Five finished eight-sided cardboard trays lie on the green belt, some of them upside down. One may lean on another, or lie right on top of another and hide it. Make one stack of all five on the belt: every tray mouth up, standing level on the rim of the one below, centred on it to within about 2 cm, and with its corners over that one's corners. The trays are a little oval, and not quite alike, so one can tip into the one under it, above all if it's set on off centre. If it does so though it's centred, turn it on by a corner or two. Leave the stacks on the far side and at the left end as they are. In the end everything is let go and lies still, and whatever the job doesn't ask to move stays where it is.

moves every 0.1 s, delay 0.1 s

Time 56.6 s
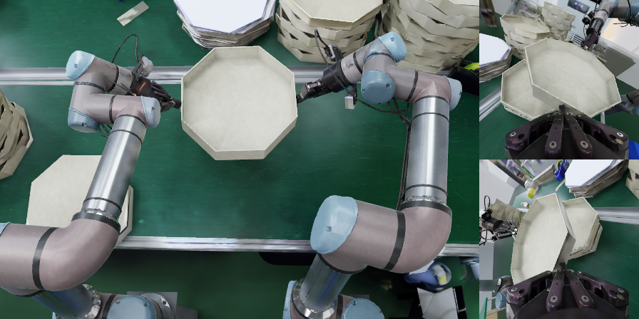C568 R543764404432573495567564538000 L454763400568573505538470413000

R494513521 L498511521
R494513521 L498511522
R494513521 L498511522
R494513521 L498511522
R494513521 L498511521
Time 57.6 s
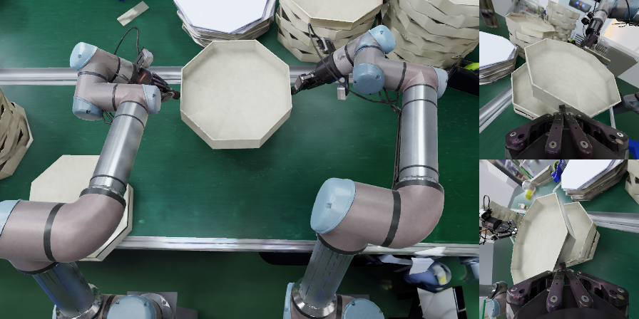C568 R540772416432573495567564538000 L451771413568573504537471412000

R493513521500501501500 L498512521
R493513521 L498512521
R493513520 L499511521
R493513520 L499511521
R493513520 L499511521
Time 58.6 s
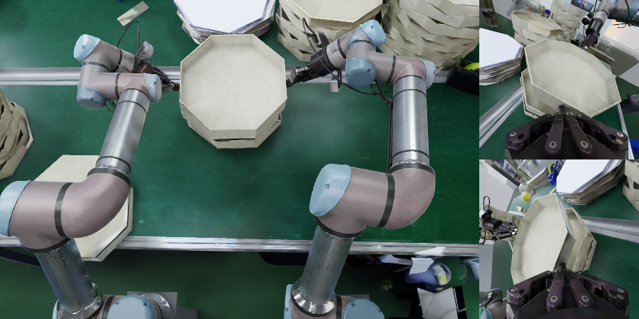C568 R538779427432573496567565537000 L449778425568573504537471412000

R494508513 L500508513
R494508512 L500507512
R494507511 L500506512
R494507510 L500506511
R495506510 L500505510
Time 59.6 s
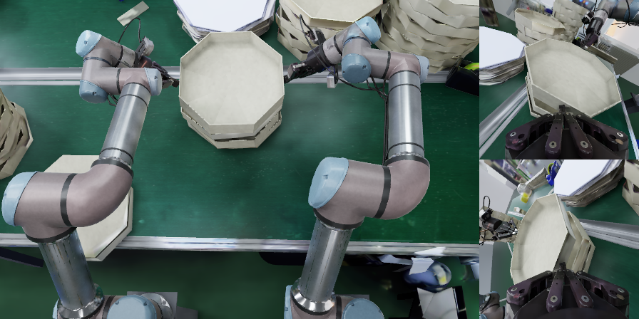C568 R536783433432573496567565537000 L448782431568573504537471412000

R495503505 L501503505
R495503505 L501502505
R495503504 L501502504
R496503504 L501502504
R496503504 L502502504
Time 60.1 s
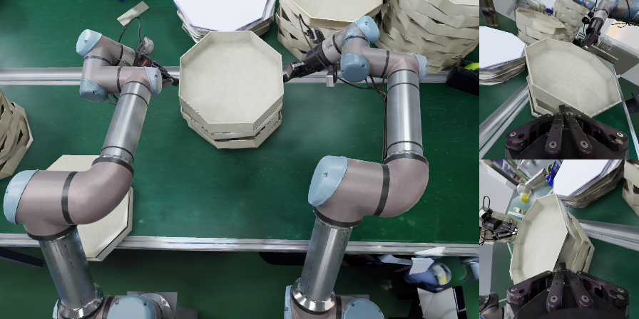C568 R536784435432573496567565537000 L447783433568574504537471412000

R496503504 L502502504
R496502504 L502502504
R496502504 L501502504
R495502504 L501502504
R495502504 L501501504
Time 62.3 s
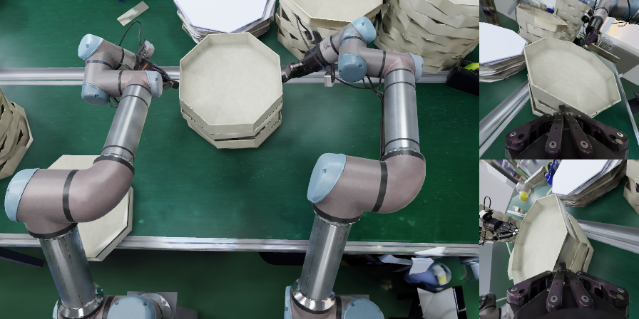C568 R535788437432573496566564538000 L447788433568573505538471412000

R496513498500497501500 L501508491
R496510498 L501506493
R498507499 L499503495
R501505499 L497501497
R503503499 L495499498
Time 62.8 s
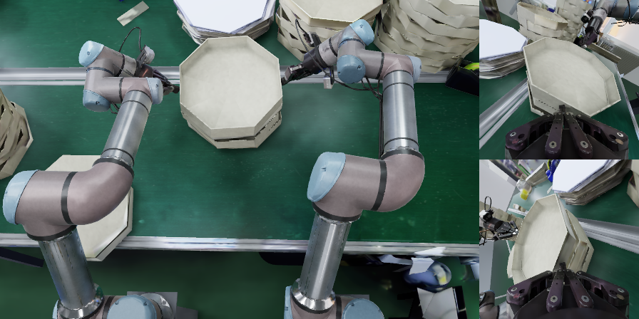C568 R535791436432573494565565540000 L446791430568573506539470413000

R505503500 L494499499
R506502500 L493499499
R508502501 L492499499
R508502501 L492499499
R508502501 L493499499
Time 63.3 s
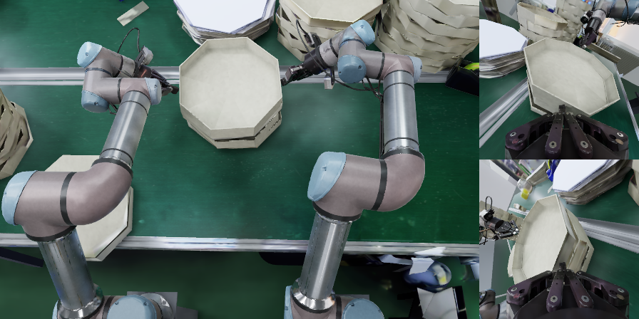C568 R536791436431572494565565540000 L445791430568573505539470413000

R507502501 L494498500
R507502501 L494498500
R507502501 L494498500
R507502501 L494498500
R506501501 L494498500
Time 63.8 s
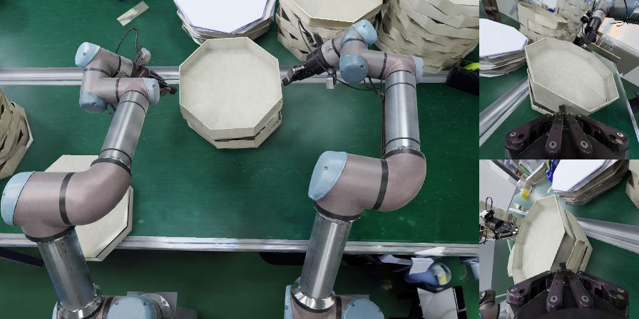C568 R537791436431572494565565540000 L444791430568573505539470413000

R506501501 L495498500
R506501501 L495498500
R506502501 L495497500
R507502501 L495497500
R507502501 L494497500
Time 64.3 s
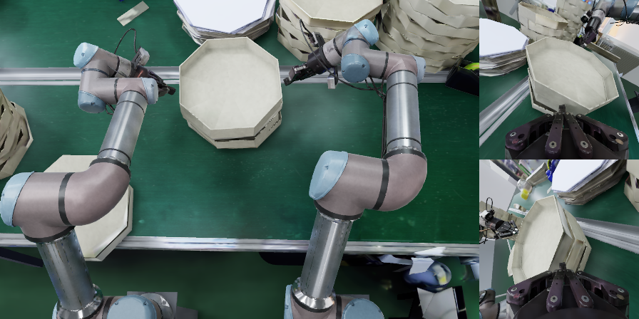C568 R538791436431572494565565540000 L443791429568573505539470413000

R506502501 L495497501
R504502501 L496498501
R503502501 L497498501
R503501500 L498498501
R502501500 L498498500
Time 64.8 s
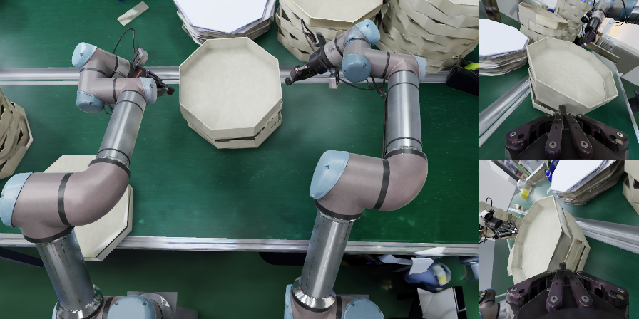C568 R539792436431572494565565540000 L442791429568573505539470413000

L499498500
hold
hold
hold
hold
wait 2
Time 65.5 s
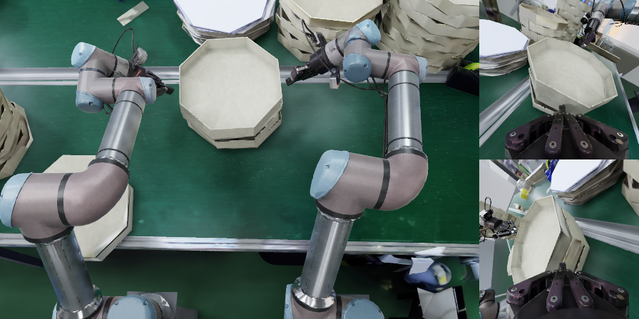C568 R540792436431572494565565540000 L441791429568573506539470413000

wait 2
L487503496500498500500
L454509482500496501500
L409517458500492502500
L364526426499489503500
L382523433499491503500
L412518446499493502500
L400523424499491502500
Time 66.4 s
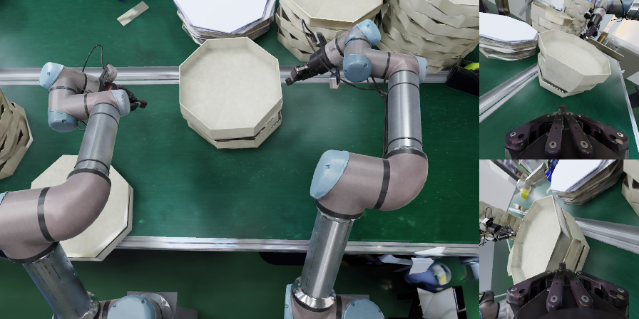C568 R540792437431572494565565540000 L415795416566574511546471416000

L384529392498489501500
L401525404499490501500
L427519424499493501500
L428522407499492500500
L428525390498491500500
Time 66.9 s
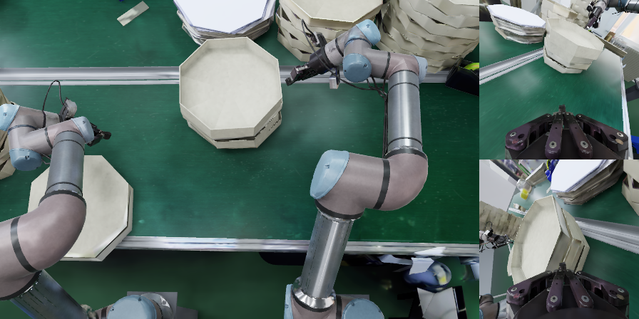C568 R540792436431572494565565540000 L387801391564575516554471421000

L441522405499492500500
L448522401499492500500
L463518419499494500500
L476513442499495500500
L486509462499497499500
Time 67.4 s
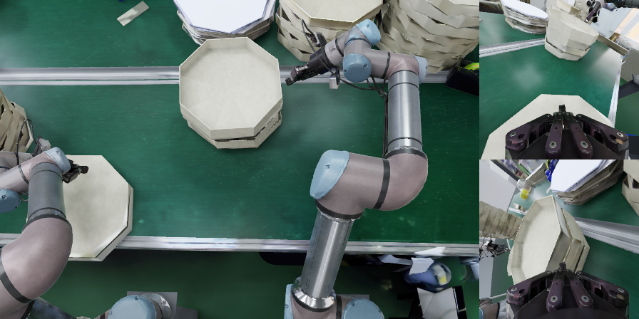C568 R540792436431572494565565540000 L371807362563575521560470426000

L493506479
L497504489
L499503494
L500502497
hold
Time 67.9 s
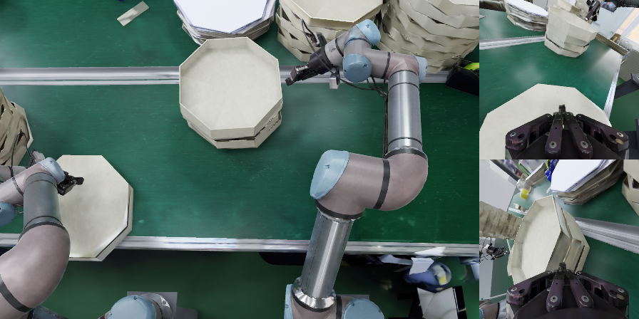C568 R540792436431572494565565540000 L368809355563575521561470427000

hold
hold
L487501501
L454505501500497500500
L409511497500493500500
L365520486500490499500
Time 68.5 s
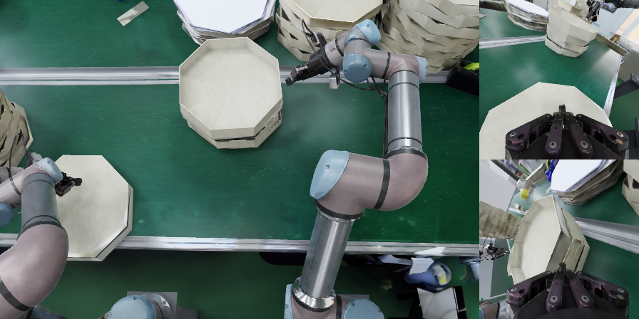C568 R540792436431572494565565540000 L365809355563575522562469428000

L383518485500491499500
L368523471500490498500
L404518474500493498500
L400521465500493498500
L416519466500494498500
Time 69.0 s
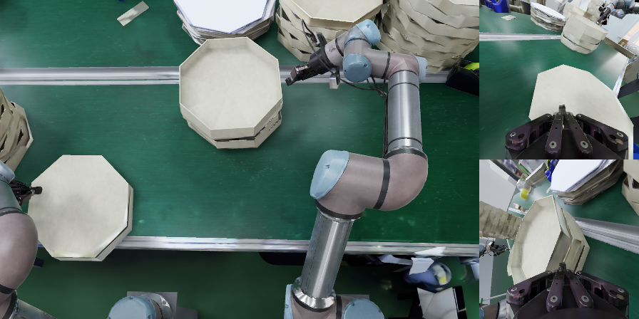C568 R540792436431572494565565540000 L330815348562574528568468434000

L438514473500496499500
L459510482
L478506490
L489503495
L494502498
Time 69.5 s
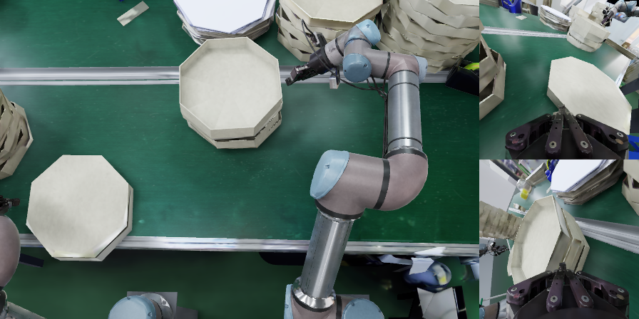C568 R540792436431572494565565540000 L313818341561573530570467437000

L497501499
L498501500
hold
hold
R501498497
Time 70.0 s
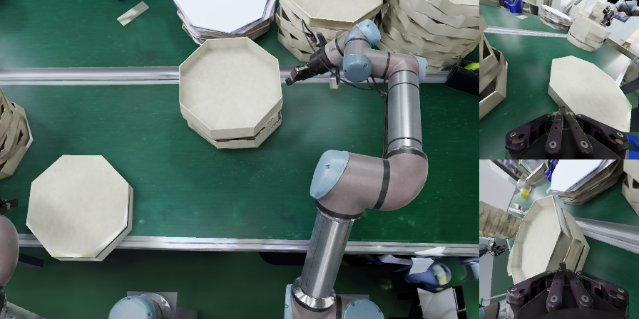C568 R540792436431572494565565540000 L312819340561573530570467437000

R502492488
R504483472500500499500
R505473453500501498500
R506465433500501497500
R505460413500502496500
R503460395499502496500
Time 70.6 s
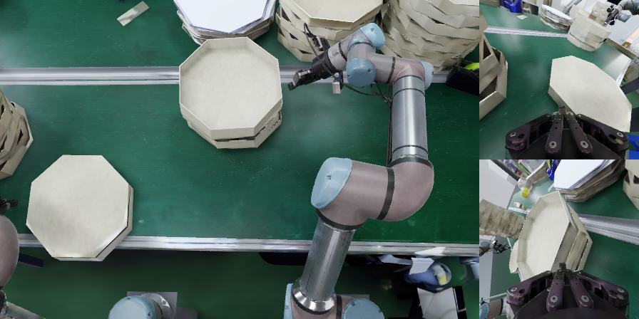C568 R541786426432573494566564540000 L312819340561573530570468437000

R500465380499502495500
R496473369499502495500
R496483397500501496500
R492491393500502496500
R490500391500502497500
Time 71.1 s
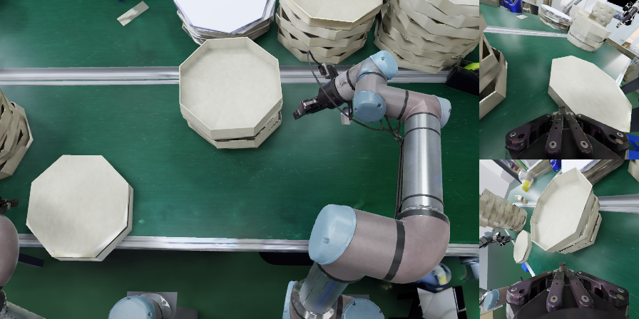C568 R542775393436576495569561538000 L312819340561573530570467437000

R487508386499502497500
R485515386499502497500
R484520395499501497500
R486521412499501497500
R489518434
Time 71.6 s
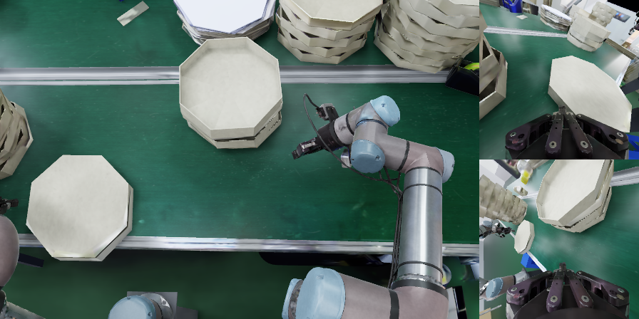C568 R540777360438578495572559536000 L312819340561573530570467437000

R493513458
R496509476
R498505488
R499503494
R500502497
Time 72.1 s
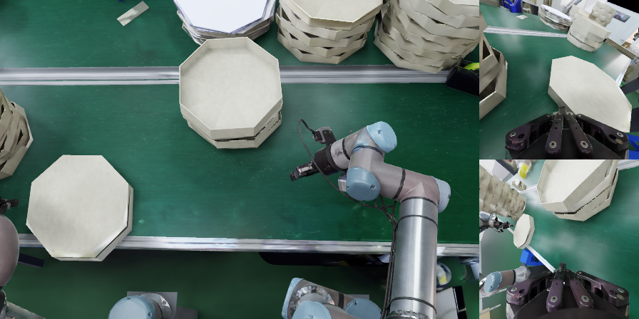C568 R538781347439579495573558536000 L312819340561573530570467437000

hold
hold
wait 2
R498500502
R494502507500500499500
R487506515500500498500
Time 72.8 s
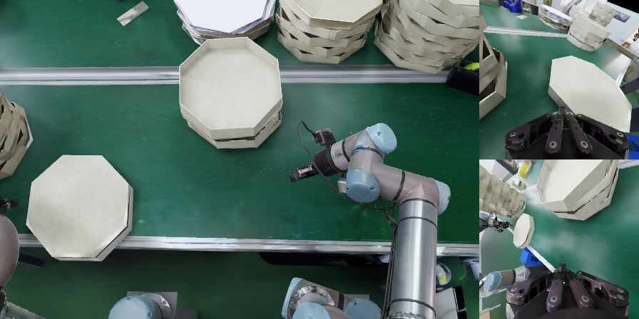C568 R538781346440580495573558536000 L312819340561573530570467437000

R477510524500501497500
R465514534500501495500
R451519541500502495500
R436523546500502494500
R419528549501503495500
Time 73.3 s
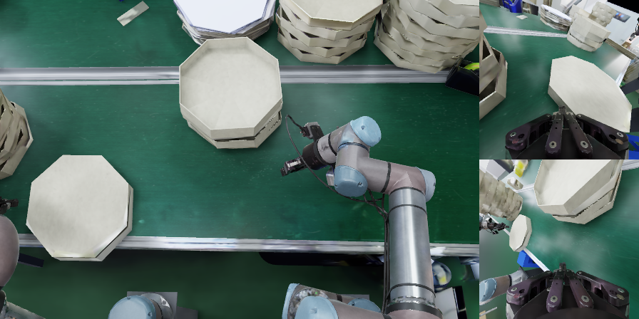C568 R530785354443582496576555535000 L312819340561573530570467437000

R401531548502503496500
R384535543502503497500
R405527530502503499500
R394529522502503500500
R382531513502503502500
